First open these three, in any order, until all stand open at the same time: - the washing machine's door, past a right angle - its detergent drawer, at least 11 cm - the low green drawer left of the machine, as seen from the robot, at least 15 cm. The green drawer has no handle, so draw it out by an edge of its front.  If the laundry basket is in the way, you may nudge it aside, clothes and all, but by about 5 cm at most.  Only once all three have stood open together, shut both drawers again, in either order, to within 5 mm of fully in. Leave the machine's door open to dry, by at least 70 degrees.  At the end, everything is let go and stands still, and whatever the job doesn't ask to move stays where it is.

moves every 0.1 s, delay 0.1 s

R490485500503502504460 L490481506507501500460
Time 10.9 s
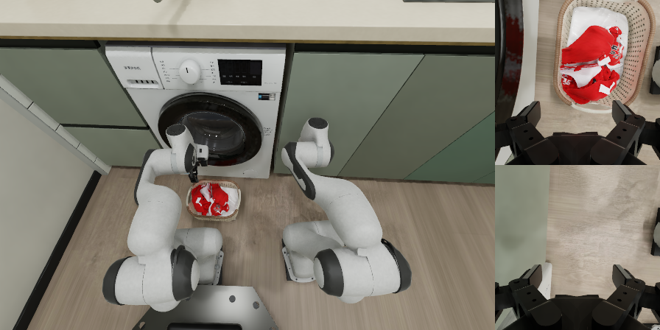C559 R560729380498600502505502400085e569647258 L434730374500600501508501400085e442647253

R479470500506504508460 L479463512515502499460
R473459499508504509460 L472451512519503499460
R475463498507504509460 L474456509517503499460
R476466500507504509460 L476459514516503499460
R475465500507504509460 L475457515517503499460
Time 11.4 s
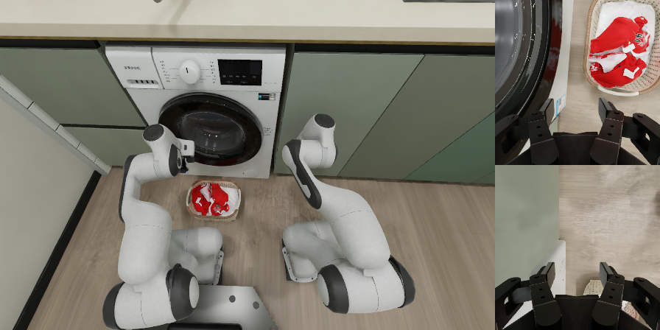C559 R549713380484598514497514401051e570652251 L424710379502596528504528404049e442652243

R474464501508505509460 L474456513517503499460
R475465502507505509463 L476457512517503499464
R476465506507504509472 L477457513517503498474
R476464507507504509481 L477457515517503498483
R475464509507505509490 L477457514517503498492
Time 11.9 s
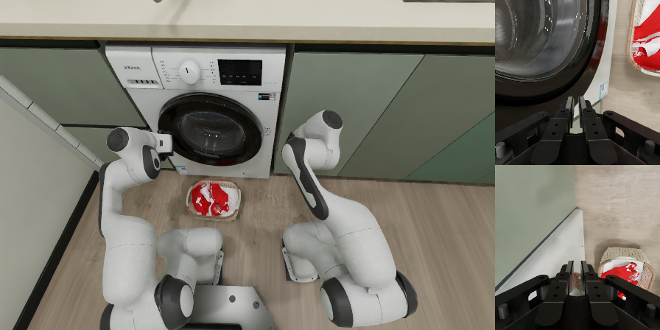C559 R535692382469590531484527405002e573656245 L409684387506580559500559420001e437657237

R476466508507505508500 L476456514517503499500
R476465509508504508500 L476456513517503499500
R476464510508504509500 L477456513517503498500
R476465509507504509499 L477456514517503498499
R476466510507504509499 L477455515517503499499
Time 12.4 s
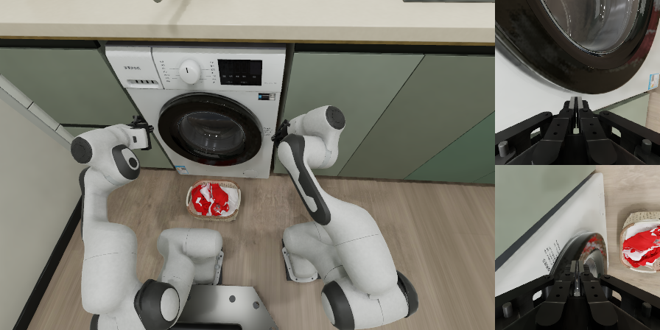C559 R523673387458578546472536411002e573656245 L395660393510557581498582442001e427659237

R475465510507504509499 L476455515517503499499
R475464511507505509499 L476455514517504499499
R476464510507505509499 L475456514517504499499
R476464511508504508499 L476455514518503498499
R476465510507504508499 L477455514518503498499
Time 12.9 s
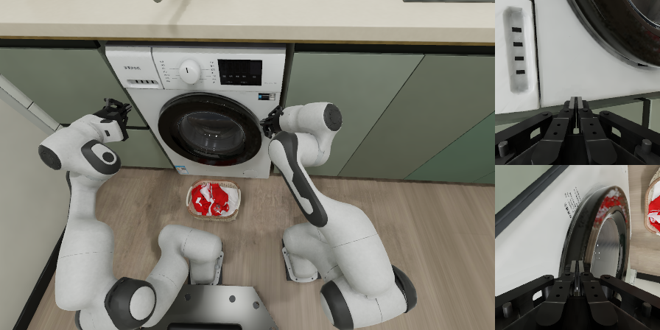C559 R512656391451565558459542419002e572655246 L384638399515532594497595468001e414661239

R476465511507504509499 L477455514518503499499
R485480507504503505499 L486473509510502500499
R496495503 L496492504
R501502500 L502503499
hold
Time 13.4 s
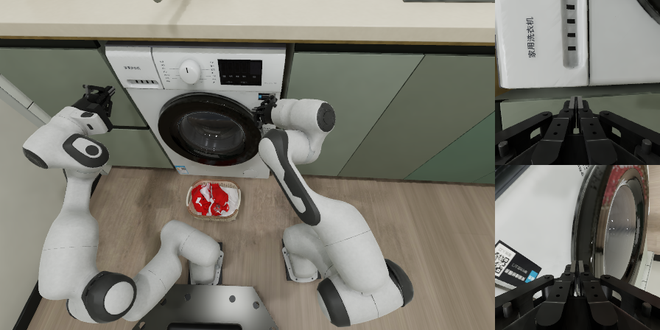C559 R505645394448556565451543424002e570653249 L376625404518514597497599487001e402663245

hold
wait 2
R492507509 L500500512
R483515519 L500499522
R485513518 L500498520
R492507511 L500498514
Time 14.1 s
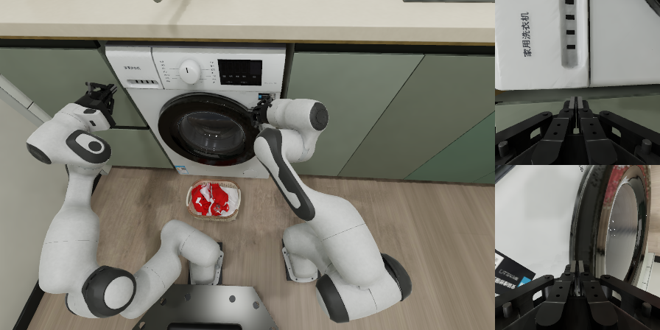C559 R500650400449557565451543424002e569651251 L377625410518514597497599486001e401661248

R496502503 L499499509
R494505503 L501500510
R494506504 L504499510
R496503502 L504499503
R495504500 L504500500
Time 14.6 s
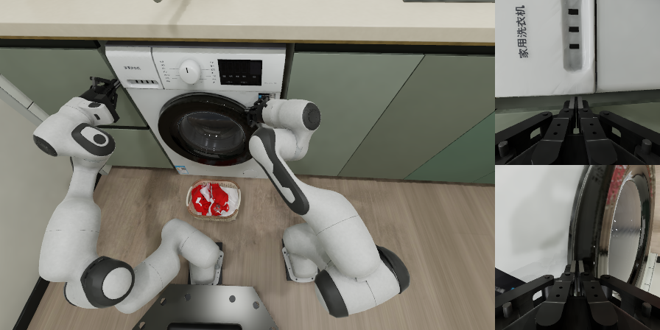C559 R498651401449556565451543424002e568650253 L378625414518514597497599486001e400659252

R494505495 L506500499
R493506490 L507500499
R491506477 L508500498
R489506467 L510500498
R487506461 L510500494
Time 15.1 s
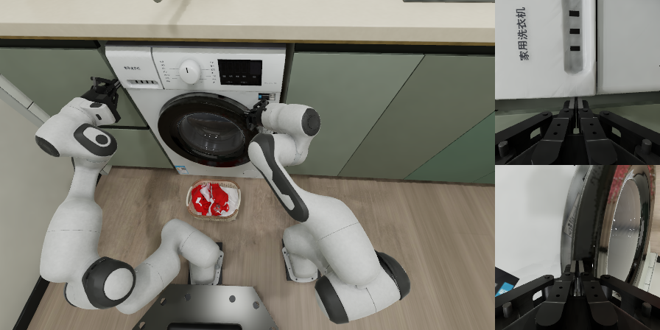C559 R498651395449555566451544425002e568652250 L378624413517514598498599486001e401659251

R486505462 L509500491
R489505477 L509500492
R491504482 L509500484
R492503483 L508500477
R498498484 L508500465
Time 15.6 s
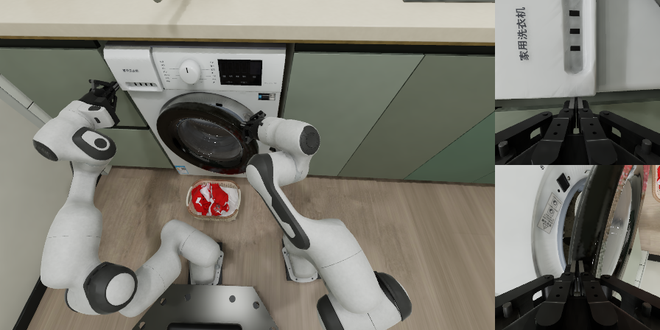C559 R494651381449556566451544425002e570660240 L378624409516514598498599487001e403660248

R504493489 L508500462
R509492500 L508500472
R512494515501497501499 L509500474
R513496527502496501499 L508500471
R511497527501496502499 L509500472
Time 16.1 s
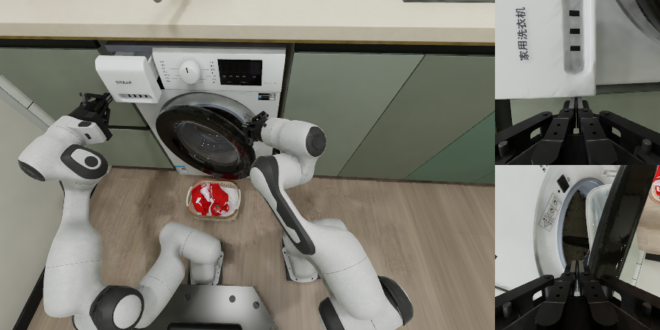C559 R498649381448555565452544424002e571661239 L377625393516514598498599487001e407667236

R501503525501496501499 L509500474
R495507524502495501499 L509500479
R489517523502495502499 L507500483
R484521516502494503499 L504500486
R480515490503495502499 L495500495
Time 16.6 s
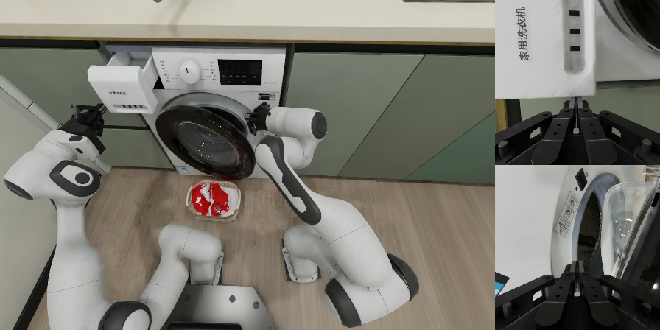C559 R495655394440552561458545421002e575654249 L376625380517514598498599487001e412673229

R483509475502496502499 L485500499
R488502469502496501499 L475500488497495500499
R491501471502496502499 L473502478495489499499
R493501477501496502499 L481502474493488500499
R490501473502495502499 L482504475494488500499
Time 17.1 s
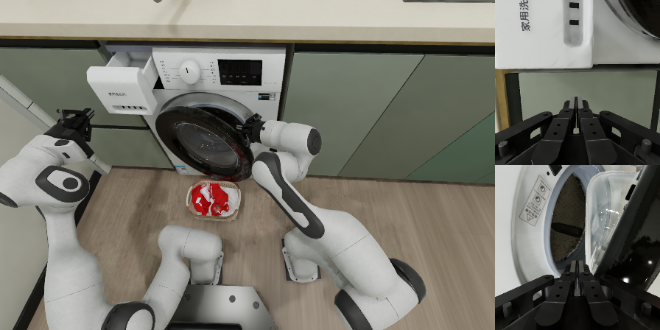C559 R490656382435549559463547420002e581658245 L367625374508518598500598482001e415673227

R488501470503495501499 L479503478494489499499
R486501468502495502499 L479502478495488499499
R484501469502495502499 L480502476494488499499
R483500471502495502499 L479502475494488500499
R483499472502495502499 L479503476494489500499
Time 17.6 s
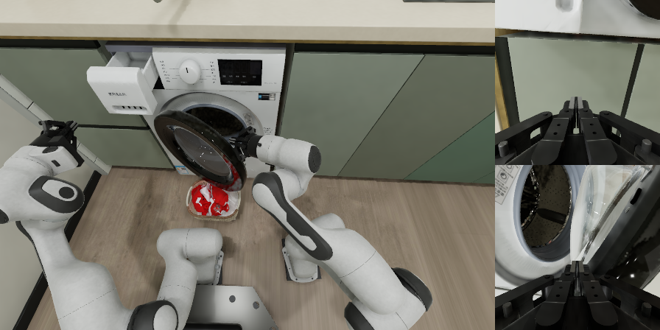C559 R482656365428545554470549418002e588665240 L355626360486529595507596472001e432669226

R482499473502495502499 L479501476494488499499
R483500477502496502499 L479503477494488499499
R484500481501497502499 L480502478494488500499
R491500489 L489501487497494500499
R493499493501499500499 L492501490497495500499
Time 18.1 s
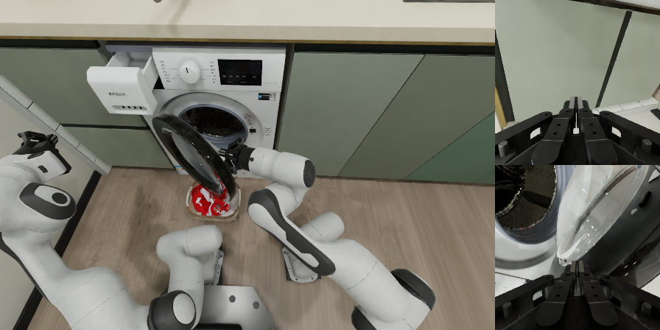C559 R474656354424542550474550418002e592668239 L346627350470536588513593466001e443666228

R494499494501499500499 L491501490497495499499
R492499492501498501499 L489501487497494499499
R494499494 L492500490498495500499
R495500496 L494501493498496500499
R495501497 L494501495498497500499
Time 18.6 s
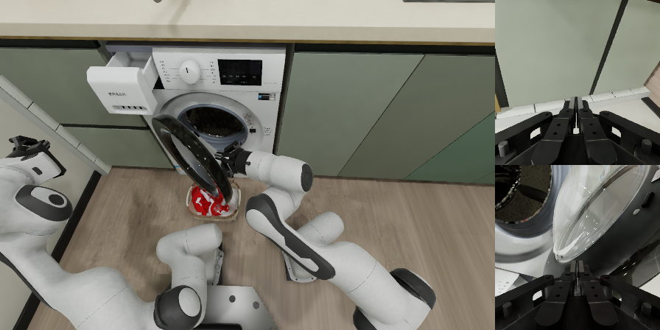C559 R472655350423541549475551418002e593668239 L342628344462540583518592464001e446664230

R495500496500499501499 L495500495498497500499
R496499496 L495500494499497500499
R496499497 L495500493499497500499
R497500498 L497500495
R497500499 L498500498
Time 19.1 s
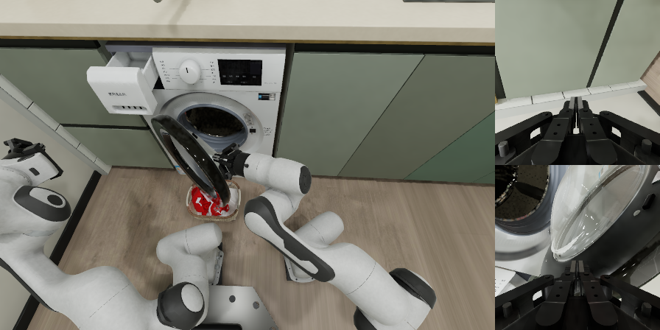C559 R470655349422540548476551418002e593668239 L339628342459542581519591463001e448663231

hold
hold
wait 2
R492499493501498500499
R484498486502497501499
R474497479502495502499
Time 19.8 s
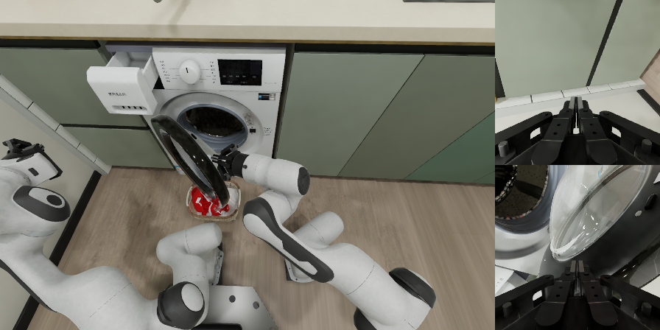C559 R467655346421540547478552418002e593667240 L339628341459542581519591463001e448663231

R471496478502495502499
R471497479502495501499
R470496482502496501499
R469497483502496502499
R470496486502496502499
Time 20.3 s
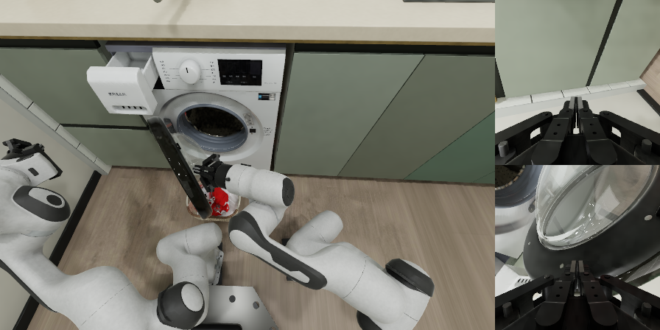C559 R451654335416536541483555418002e591662245 L339628341459542581519591463001e448663231

R469496487502495502499
R468496489502495501499
R468496490502496501499
R468495492502497502499
R467495493502496502499
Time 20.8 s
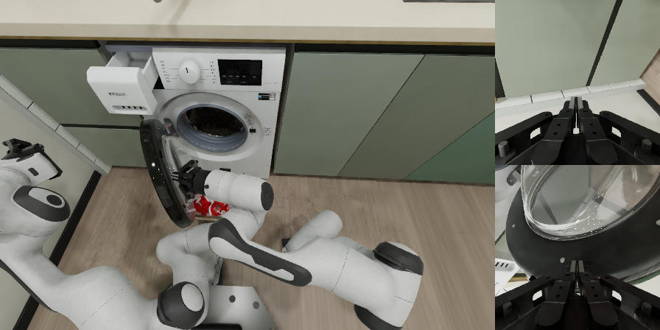C559 R435652328412532536488557419002e584653253 L339628342459542581519591463001e448663231

R468496495501496501499
R467495498501496501499
R466494499502497501499
R470495499502497501499
R469495502502498501499
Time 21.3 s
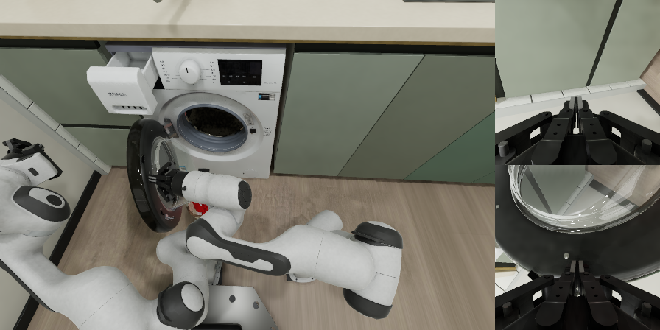C559 R420651326410530530492558419002e575646262 L339628342459542581519591463001e448663231

R468495503502497501499
R477496502
R483496504 L489508506501502500499
R487497503501499500499 L478516511502505501499
R480498501501498500499 L470521515504507502499
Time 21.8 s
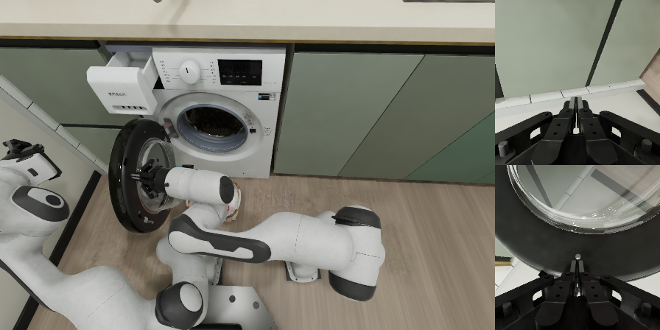C559 R408649327408529528494560420002e565642271 L337630342460542582519591463001e446663231

R486498505 L482512510503505501499
R489497506501499501499 L484510507503504501499
R489497502 L480512508503505501499
R484498503501498501499 L471520514504507501499
R489499505 L480513511503505501499
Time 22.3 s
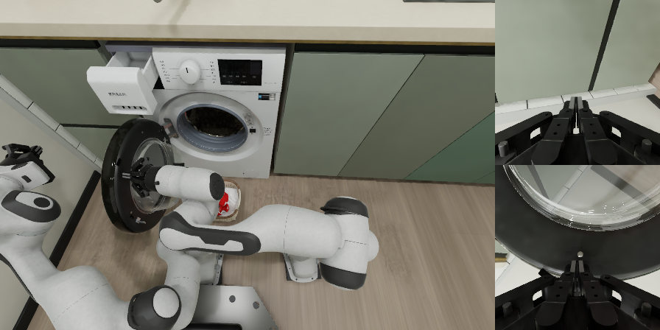C559 R400648328407527525496560420002e559640277 L323640349469536588513593466001e431664230

R491497504 L483509508503504501499
R490497503501499500499 L480512506503505502499
R486498504 L472520513504507501499
R490499505 L481511512504505501499
R493499505 L485510510503504501499
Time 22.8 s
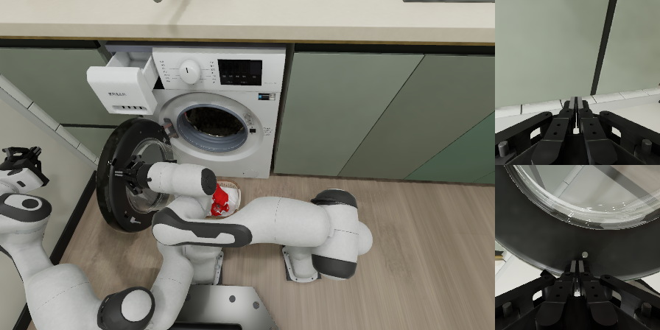C559 R395647329407527524497560420002e555640281 L313647354476532592509595470001e417668231

R492498502501499500499 L485514510503505501499
R489498504 L478523518504507501499
R492499506 L484513515504505501499
R494499505 L490511514503503501499
R494499502501499500499 L494514516503503501499
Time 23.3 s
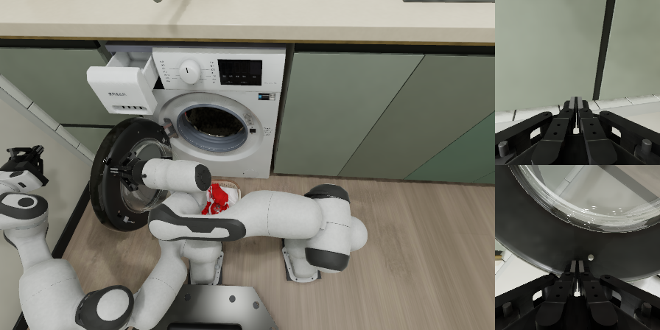C559 R391647331406527523498561421002e551640285 L305655361484527595505596474001e402674234

R493498503 L491523526504505500499
R495499504 L492514519504504500499
R496499502 L497511516503502501499
R497500501 L502513518503502501499
R496500503 L504522530504503501499
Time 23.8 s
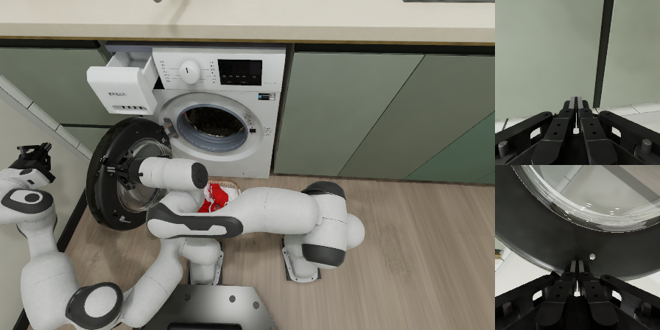C559 R388646332406526522498561421002e550640287 L302663371490523597503597478001e394678236

R497500503 L500513522504502500499
R509490508500503501499 L500510517503501500499
R520481513499507502499 L503513517502502501499
R527476515499509502499 L504521529503503501499
R517489507499506500499 L501514521503502500499
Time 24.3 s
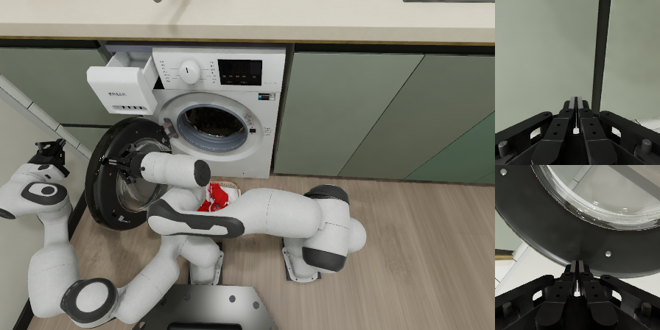C559 R392640336407524528492560421002e550640283 L304672384495518598502598482001e386683240

R516489512499506500499 L500511517503501500499
R518484517498508501499 L502513518503502500499
R523476519499510501499 L504520529504503500499
R514486509499506500499 L501513522504502500499
R507488515498507501499 L499511517503501501499
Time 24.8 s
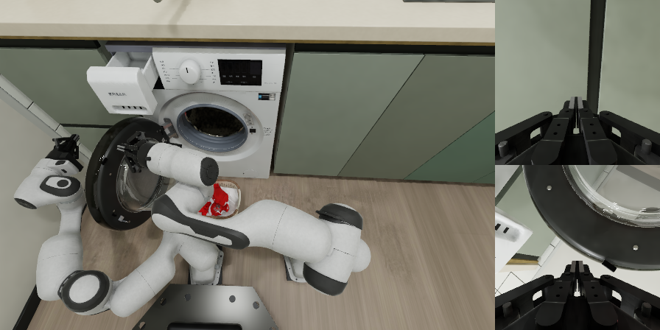C559 R402631343411523540479558421002e551643271 L305682399500512599502599488001e376691248

R505483525498510502499 L501513517502502501499
R506477530499513501499 L504521529503503500499
R502486514499508500499 L500513522503501500499
R499487515498507501499 L499511518503501500499
R498484524498510502499 L502513518503502501499
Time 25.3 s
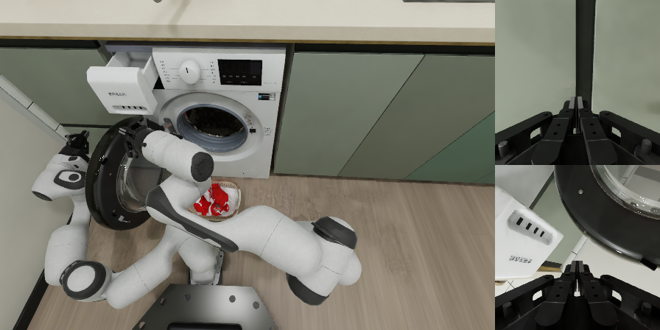C559 R404623353418521552465554423002e544647266 L306689409503509600500600491001e369698255

R498480531498512501499 L503518526504503500499
R497487518499508500499 L500513522503502500499
R498490512499506501499 L497503506
R500491514499506501499 L498497495
R498491516499507500499 L500498495
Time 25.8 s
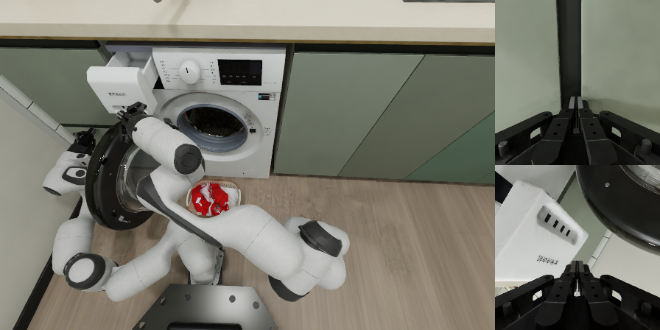C559 R403615365426521564452551428002e534650266 L307695416506506600500600494001e366704261

R498492511499505500499
R499494508500504500499
R500496508500503500499
R499496508499503500499
R499496507499503500499
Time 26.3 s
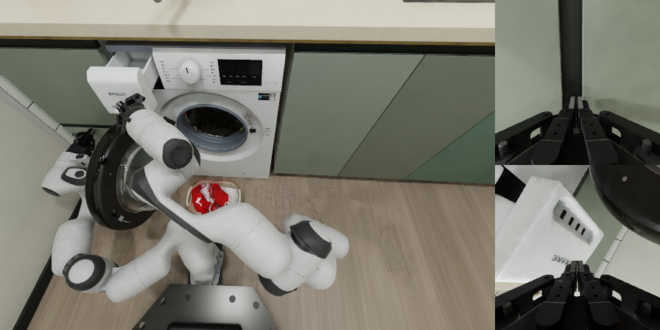C559 R403612369430521568447549431002e528652267 L307694416506506600500600494001e366703260

R499496506500504500499
R500497506500504500499
R499499504
R500499502
hold
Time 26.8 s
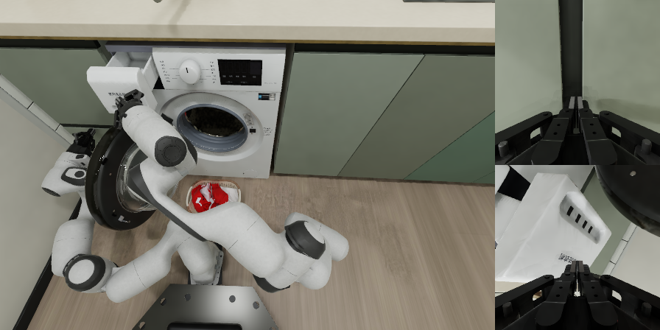C559 R402610371433521571444549433002e526654268 L307694416506506600500600494001e366703260

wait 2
L500499503
L501499506
L500499507
L499499506
L498500504
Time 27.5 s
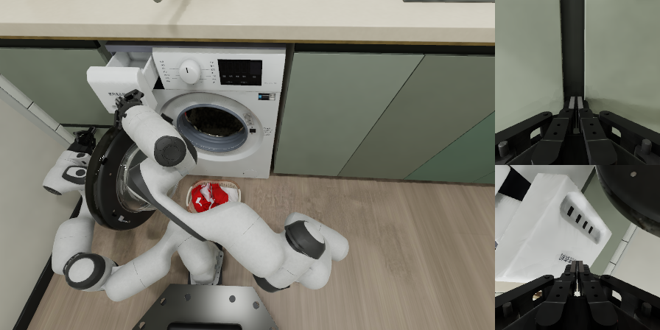C559 R402610371433521571444549433002e526654268 L308694418506505600500600495001e365703261

L499501505
L500501506
L499501507
L499500506
L498501506
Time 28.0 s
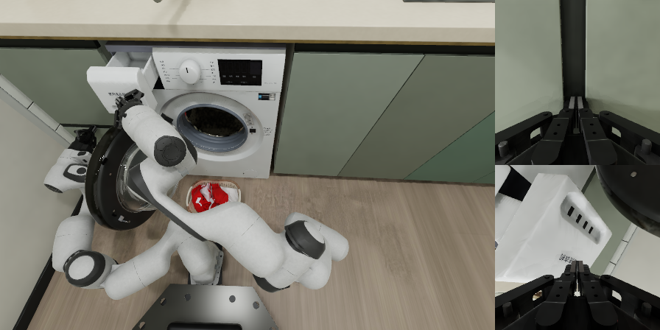C559 R402610371433521571444549433002e526654268 L308694420507505600500600495001e365703263

L499501507
L500500500
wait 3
L500503501
L500506501
L500509501
L500510501
L500510501
L500513501
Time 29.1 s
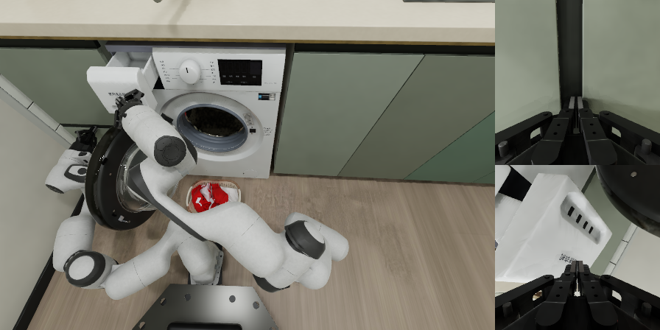C559 R402610371433521571444549433002e526654268 L308695420506505600500600495001e365704263

L500514497
L499514493
L498514479
L498514466
L497514457
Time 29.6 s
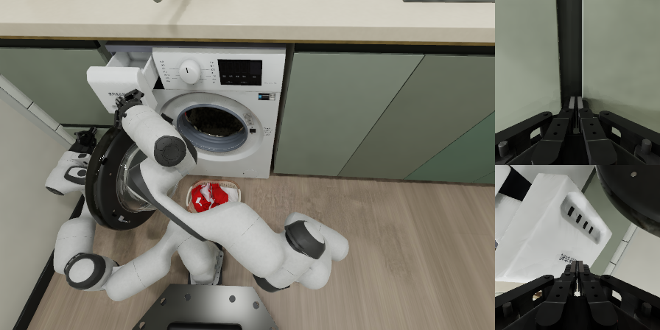C559 R402610371433521571444549433002e526654268 L307695415506504600500600496001e367705258

L497514456
L498514462e516499471
L498513467e515498475
L498513467
L498513466
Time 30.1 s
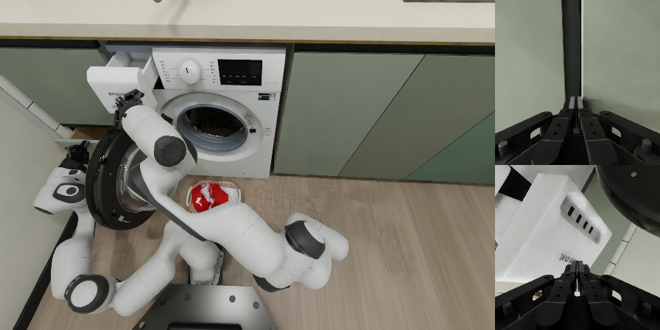C559 R402610371433521571444549433002e526654268 L306695397506504600500600496001e373705245

L499513475
L499513480
L500513486
L500513487
L500513485e509495491
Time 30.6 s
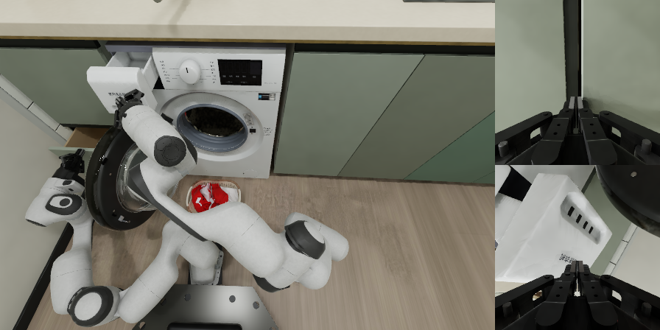C559 R402610371433521571444549433002e526654268 L306695385506504600500600496001e379706237

L500513485e509493491
L500513489
L500513492
L500513493
L500513492
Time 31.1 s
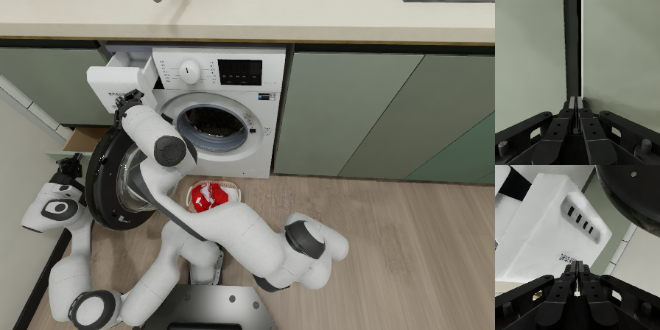C559 R402610371433521571444549433002e526654268 L305695380506504600500600496001e382704234

L500513490
L500513493
L501513496e503496498
L501513500e501496500
L501513500
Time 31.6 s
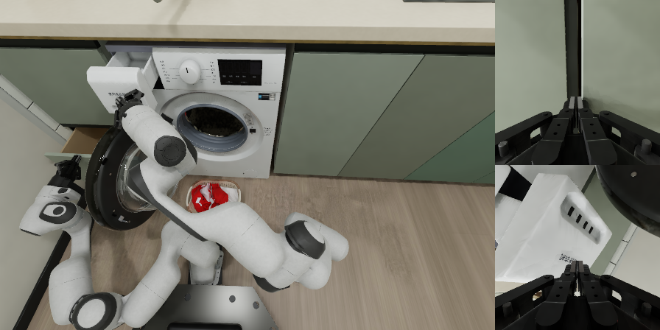C559 R402610371433521571444549433002e526654268 L305695378506503600500600497001e383704233

L501513500
L501513500
L501513500
L501513500
R501500505 L501513504
R501500511 L501513508
R501500515 L502513522
